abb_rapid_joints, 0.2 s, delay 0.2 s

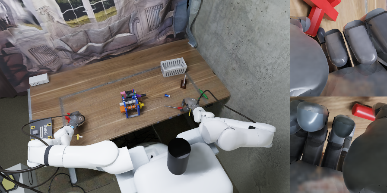R joints -99 -68 -1 -137 2 -52 -15, 374 -328 23, 16 24 -96, -71 70 6, 34, tips -51 -143 232, -48 -186 232, -8 -128 156, 13 -124 144, 20 -139 139. L joints -36 69 153 -89 66 27 22, 545 421 14, 58 47 -67, 69 -71 9, 15, tips -49 159 222, -49 182 223, -16 144 139, 0 148 130, 17 150 127. Camera -195 170 1238, 52 -19 -83, -34 -94 0
T_ROB_R: MoveAbsJ [-99.3,-67.9,-0.8,-137.2,2.2,-52.0,-15.4], vmax, fine, tool0;
T_ROB_R: g_MoveTo 34.3;
T_ROB_R: Set_thumb [-50.8,-143.0,232.5];
T_ROB_R: Set_index [-48.3,-186.5,231.8];
T_ROB_R: Set_middle [-8.1,-128.0,156.0];
T_ROB_R: Set_ring [12.7,-124.2,144.1];
T_ROB_R: Set_little [20.2,-139.3,139.1];
T_ROB_L: MoveAbsJ [-35.8,68.5,153.4,-88.9,65.9,26.5,21.5], vmax, fine, tool0;
T_ROB_L: g_MoveTo 14.7;
T_ROB_L: Set_thumb [-48.9,159.0,221.8];
T_ROB_L: Set_index [-49.4,182.1,222.6];
T_ROB_L: Set_middle [-16.4,143.7,138.7];
T_ROB_L: Set_ring [0.4,147.9,129.7];
T_ROB_L: Set_little [17.3,150.3,126.5];

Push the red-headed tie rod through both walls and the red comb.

T_ROB_R: MoveAbsJ [-95.7,-67.2,-5.2,-135.3,1.7,-51.6,-15.7], vmax, fine, tool0;
T_ROB_R: g_MoveTo 36.4;
T_ROB_R: Set_thumb [-50.8,-143.3,232.4];
T_ROB_R: Set_index [-48.1,-186.1,231.7];
T_ROB_R: Set_middle [-8.1,-128.0,155.9];
T_ROB_L: g_MoveTo 0.0;
T_ROB_L: Set_thumb [-49.0,158.9,221.8];
T_ROB_L: Set_index [-49.3,182.0,222.6];
T_ROB_L: Set_ring [0.4,147.9,129.8];
T_ROB_L: Set_little [17.3,150.3,126.6];
